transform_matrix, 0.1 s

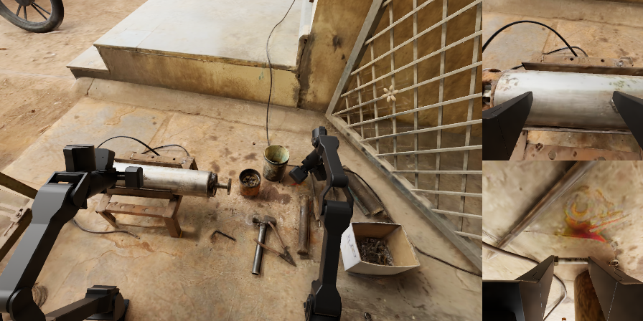R 516 -334 48, 18 17 -97, -69 72 0, 35. L 346 302 272, 75 -2 -66, -3 -100 0, 86. Camera -68 -68 863, 62 0 -78, 1 -100 1
right matrix: -0.696 -0.694 0.184 0.516 -0.672 0.720 0.174 -0.334 -0.253 -0.002 -0.968 0.048; gripper: 0.035
left matrix: 0.657 -0.030 0.754 0.346 -0.018 -1.000 -0.024 0.302 0.754 0.003 -0.657 0.272; gripper: 0.086

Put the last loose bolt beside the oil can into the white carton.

right matrix: -0.694 -0.696 0.184 0.512 -0.675 0.718 0.171 -0.342 -0.251 -0.006 -0.968 0.051; gripper: 0.031
left matrix: 0.656 -0.031 0.754 0.346 -0.018 -1.000 -0.025 0.302 0.754 0.003 -0.657 0.272
